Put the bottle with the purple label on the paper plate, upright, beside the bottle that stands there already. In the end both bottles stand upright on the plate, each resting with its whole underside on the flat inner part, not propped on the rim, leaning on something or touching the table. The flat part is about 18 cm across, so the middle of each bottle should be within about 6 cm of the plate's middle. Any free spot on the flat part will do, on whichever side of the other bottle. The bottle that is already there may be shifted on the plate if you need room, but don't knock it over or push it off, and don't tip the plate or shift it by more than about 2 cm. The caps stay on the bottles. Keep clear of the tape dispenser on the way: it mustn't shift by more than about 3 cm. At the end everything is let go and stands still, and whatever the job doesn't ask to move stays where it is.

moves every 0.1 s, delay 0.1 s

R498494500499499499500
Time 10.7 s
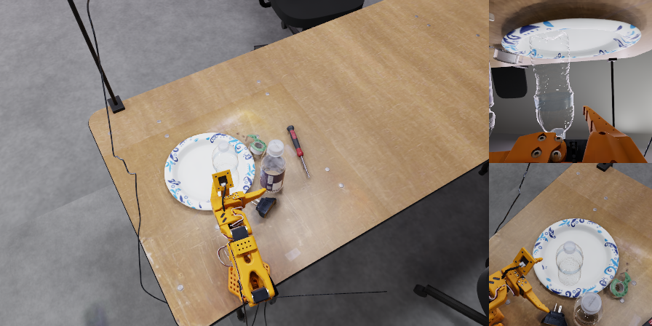C558 R483698364467524591406495467114

R495488500498497498500
R491480503496495497500
R487474505495494496500
R483471508496493496500
R482469510497493496500
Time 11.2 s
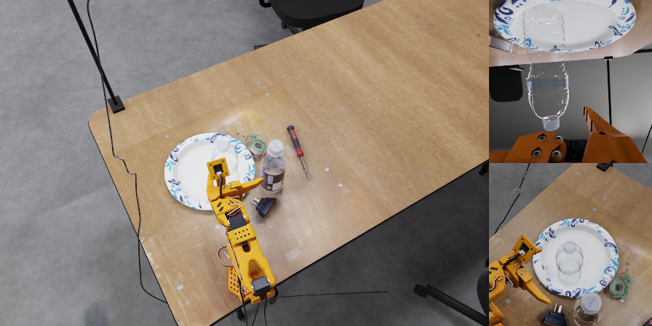C558 R480688366464530588407496463114

R484474511497494496500
R485477510499495497500
R488484507499496497500
R490488505500496498500
R494494503
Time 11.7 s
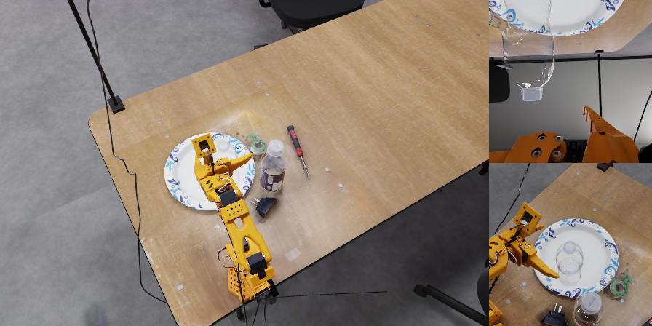C558 R473676371458533585410498456114

R497499500
R498501499
R498501499
R498501499
R498501499
R498501499
R498501499
R498501499
R498501499
R498501499
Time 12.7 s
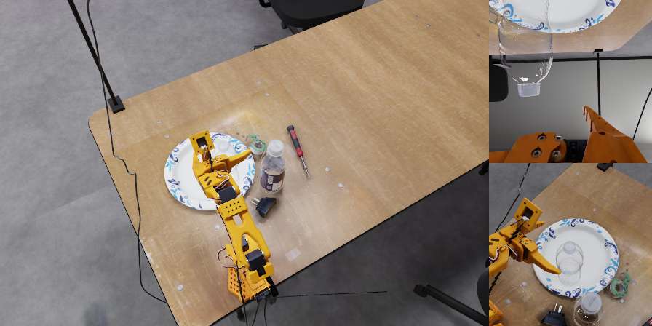C558 R473675372458533584410499455114

hold
hold
R509500507501505500460
R519500515503511501460
R525506520502514501460
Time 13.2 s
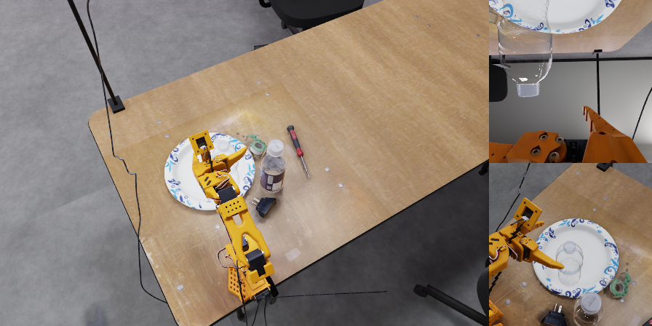C558 R473675372459533585410499457095

R529512522500515500465
R521518518497511499477
R512518513496506499488
R506513509497503499500
R504508506
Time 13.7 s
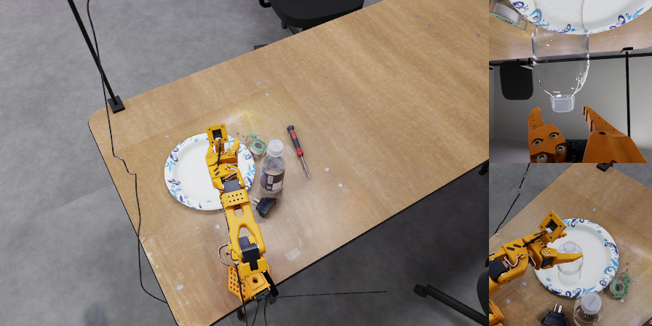C558 R482680381474533591404499473051

R503504504
R503503502
R502503501
R502502501
R503502501
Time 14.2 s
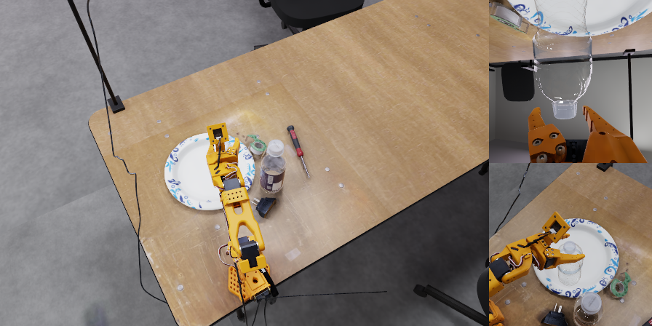C558 R482681382475533591404499474051

R503502501
R502502500
R502502500
R502502501
R503502501
R502501501
R502501501
R502502501
R507502501500503500460
R510502502500504500460
R508502501500503500461
R504501501500502500479
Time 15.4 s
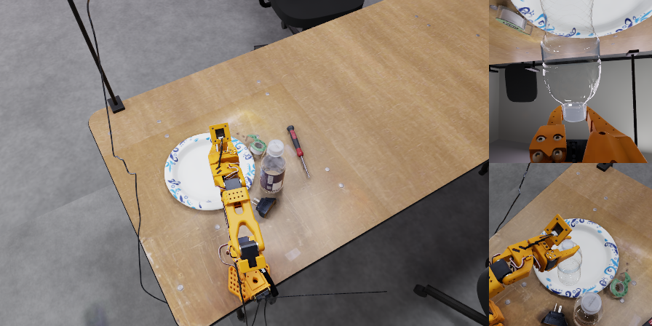C558 R484681382477534591403499476022

R499498500500500500479
R496494500500498500479
R487494499500495500490
R481494499501492500490
R471497497500488500490
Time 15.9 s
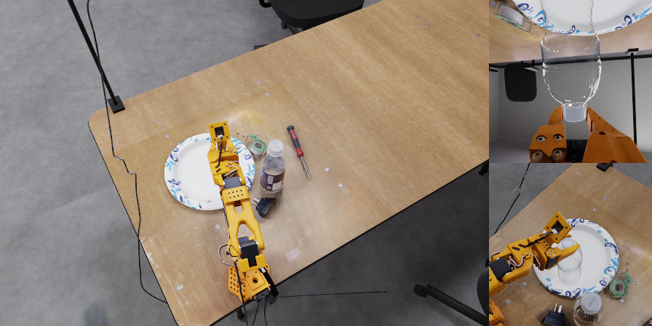C558 R482680383475534591404499474022

R465498496500486500490
R468501497500488500490
R474503497500490500490
R483503498501494500490
R488503499502496501490
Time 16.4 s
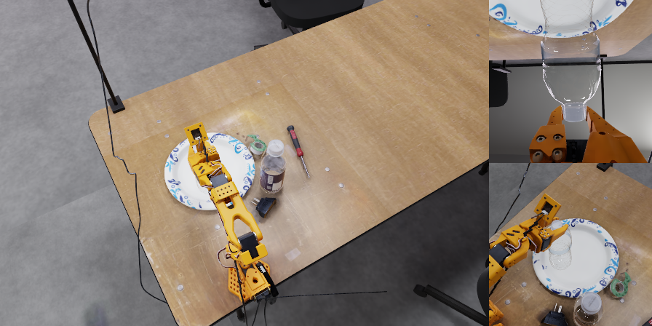C558 R468681381458536583410499456022

R494504500
R497504500
R499503500
R499502500
hold
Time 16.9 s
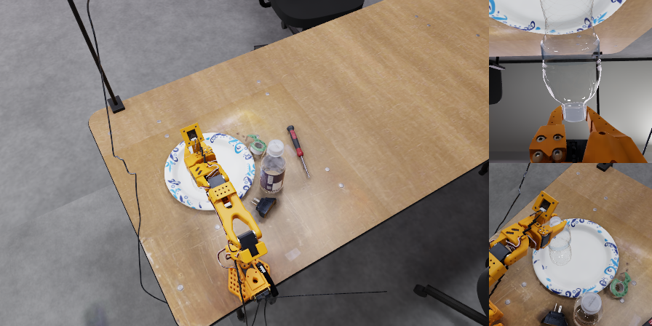C558 R466681381456534583412499453022

hold
hold
R498501499500499499540
R497501499500499499540
R498499496500499500537
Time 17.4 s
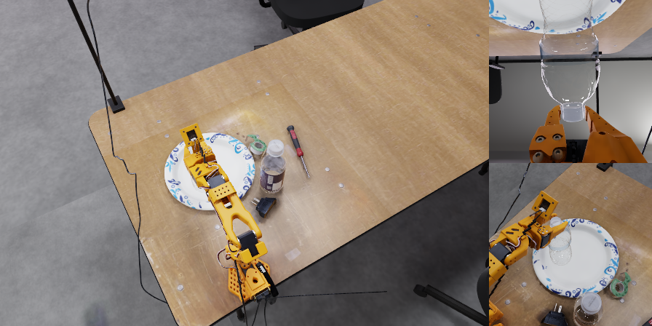C558 R466681381455534583412499453036

R499496494500498500518
R505492486499499499505
R511485478
R530485480500507500500
R546491485500516500500
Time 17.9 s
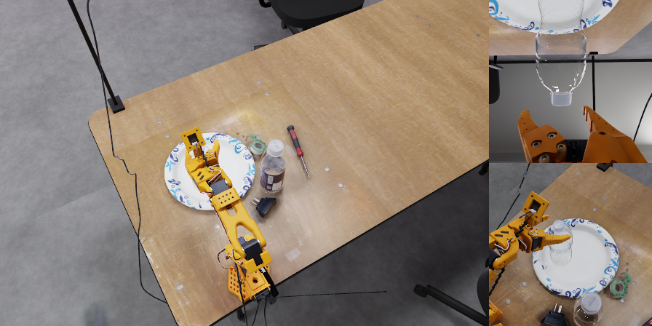C558 R468678374455535582412499452063

R559495493500525500500
R566496498500531500500
R559498499500529500500
R550499498501525500500
R536500497500519500500
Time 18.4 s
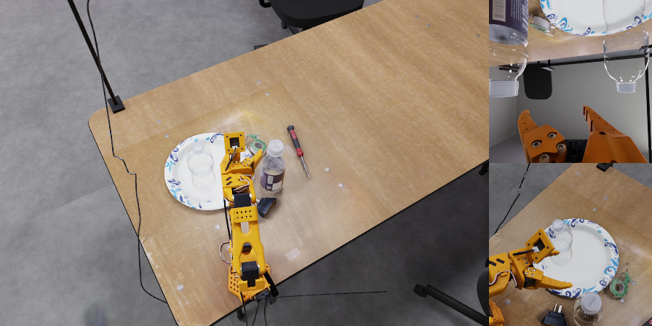C558 R495675372491534594400499491063

R527501497500514500500
R515500498500508500500
R506500499500503500500
R502500499
R502500499
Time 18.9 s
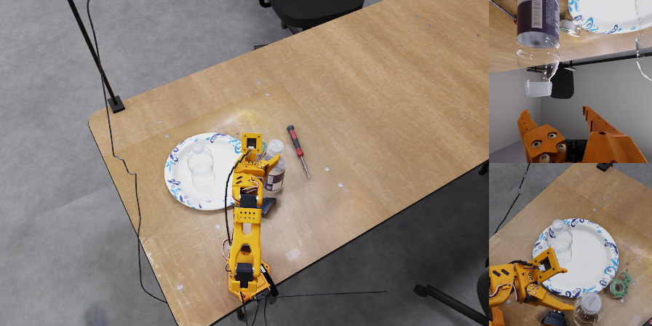C558 R504675372505534594400500506063

R502500499
R502500499
R502501499
R502500499
R502500499
R502500499
R502500499
R502500499
R503500499
R510504505499505500500
R517507512499508500500
R522510516499510500500
R525513517499510500500
R521511514499508500500
R516510510498506500500
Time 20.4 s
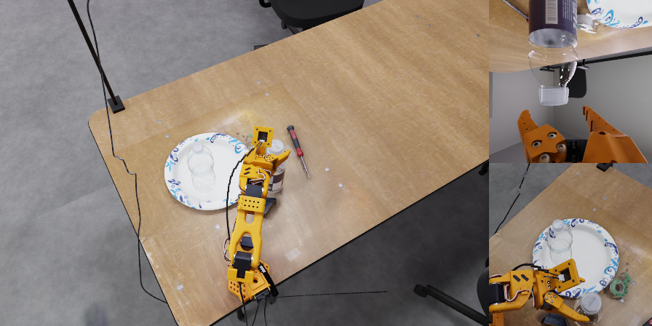C558 R512678378516533593402500518063

R510506507500504500500
R507503505
R504501502
R504501500
R503499499
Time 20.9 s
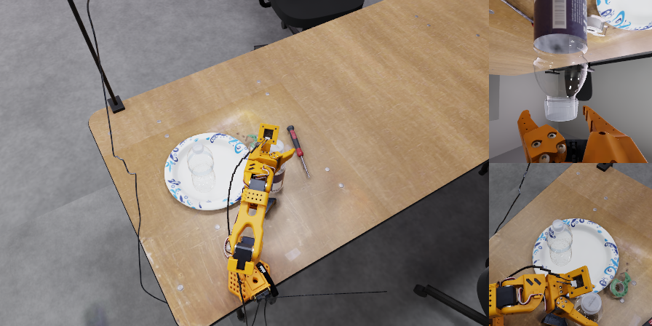C558 R514681381520535592402500521063

R503499499
R503499500
R503499500
R503499499
R503500499
R503499500
R503499500
R503499499
R503500499
R503500499
R503499499
R506499499500503500460
R510499498500504500460
R508500498500504500460
R504500499500502500462
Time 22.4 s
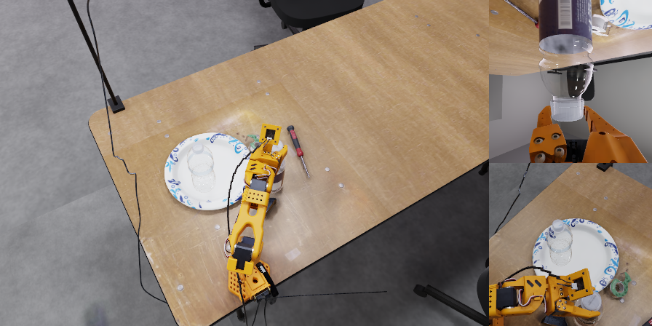C558 R516681381521535591403500523039

R503494499500501500462
R504488499500502500462
R503471500
R503460500
R503463500
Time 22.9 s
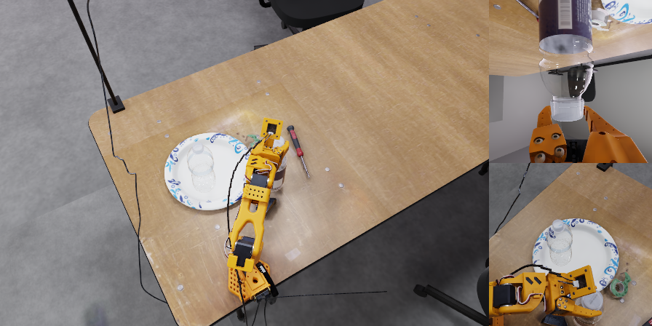C558 R516674381522536591403500523039

R503473499
R503486499
R503493499
R503498499
R503499499
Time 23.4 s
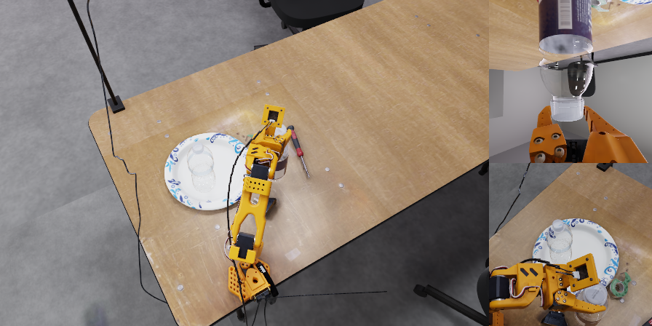C558 R516666381522534591403500523039

R503498498
R503498498
R503498498
R503498499
R503498499
R503498498
R502497498
R502498498
R503498498
R491498503500496500490
R479498508500491500490
R466498512501485500490
R455498516501481500490
R451505518501480500490
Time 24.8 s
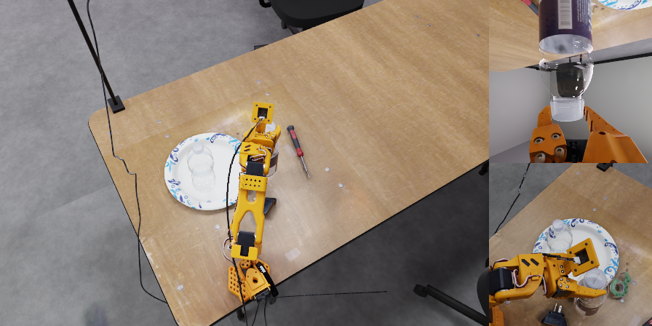C558 R507667384509536593401500510039

R449510520502480500490
R457519517500484500490
R465526514499488500490
R476523510499492500490
R483519507499494500490
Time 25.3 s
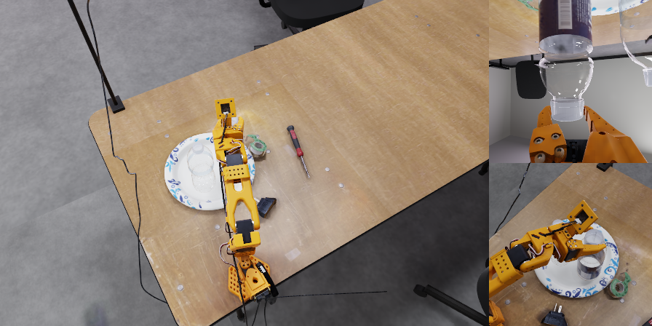C558 R486674393483534592402499482039

R490512504500497500490
R495509502
R498505501
R499505500
R499504500
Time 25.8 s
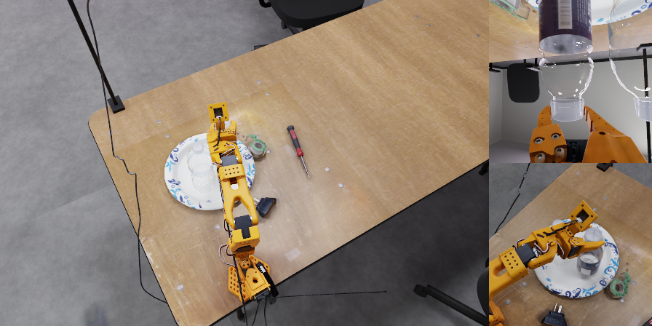C558 R483679395479535591402499478039

R500503500
hold
hold
hold
hold
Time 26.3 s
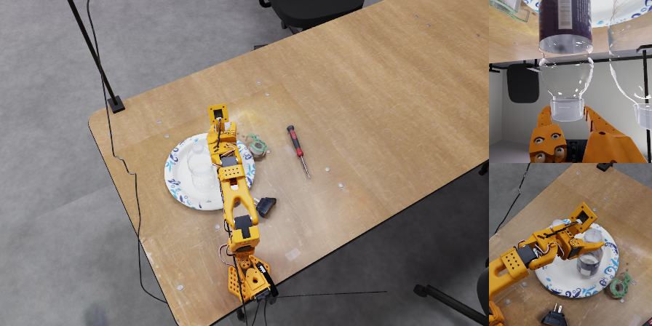C558 R482681395479535591402499478039

R499500500500500500520
R498500499500499500520
R497498497501499500518
R497497495500499500506
R499488487
R502481479500499500500
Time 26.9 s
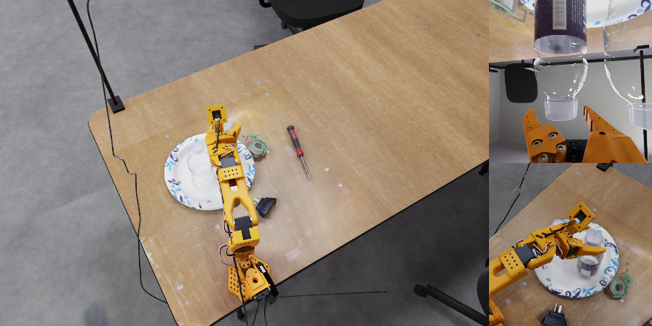C558 R481680394478535591403499476057

R519479478500505500500
R534480480500511500500
R540485485500515500500
R543488490501517500500
R532492494501513500500
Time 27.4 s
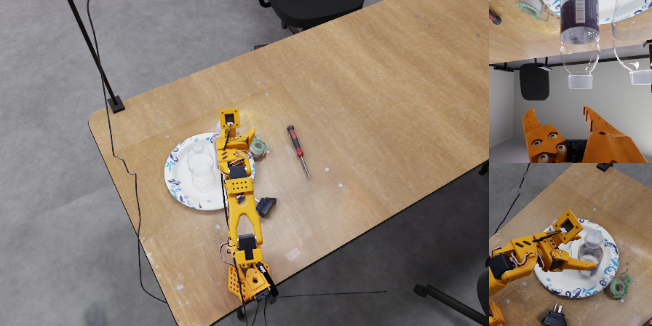C558 R492672385489536593401499488058

R523492495501510500500
R513495497501505500500
R506496498501503500500
R503497499
R503497499
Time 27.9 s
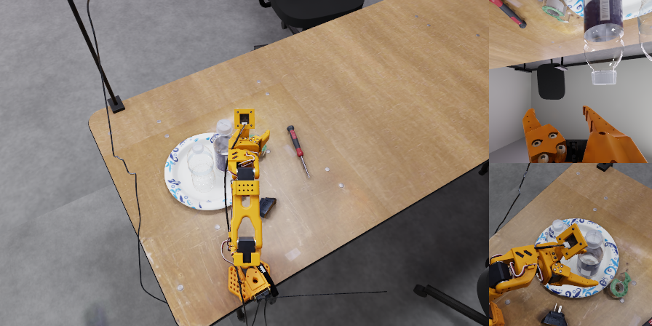C558 R499670383498536593400500498058

R503498499
R503498499
R503498499
R503498499
R503499499
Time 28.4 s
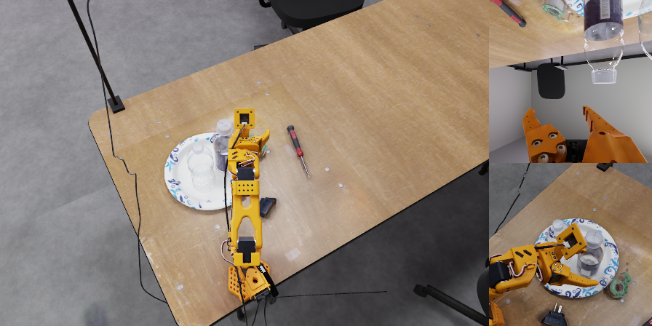C558 R499670383498535594400500498058

R503499499
R503499499
R503498499
R503498499
R503499499
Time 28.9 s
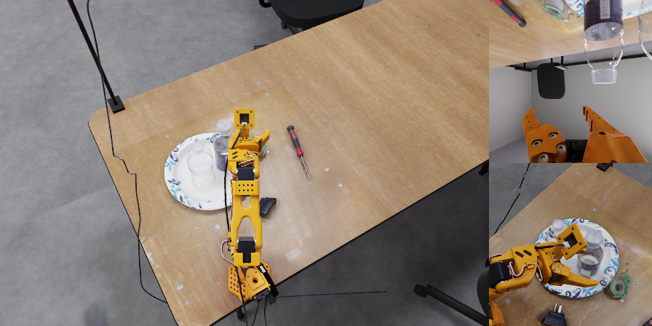C558 R499670383498535594400500498058

R503499499
R503498499
R503499499
R503499499
R503499499
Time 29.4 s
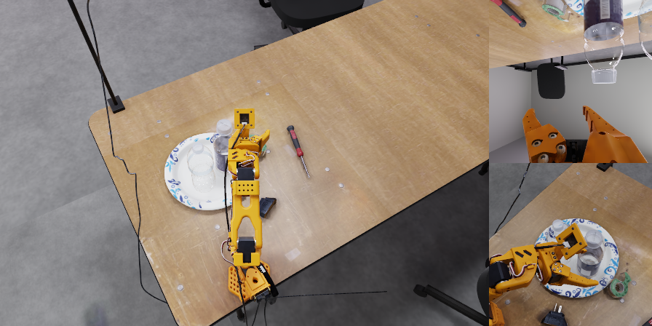C558 R499670383498535594400500498058

R503498499
R503499499
R503498499
R503499499
done
